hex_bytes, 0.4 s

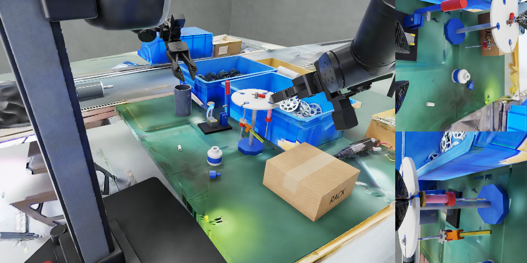R 226 318 736, -44 59 68, -84 0 -55, 3. L -35 340 985, 33 57 -75, -91 0 -41, 34. Camera 523, 0 50 86, 100 0 0

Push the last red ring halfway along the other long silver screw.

8047FE7FE8017F0801D23800800800800800800A18
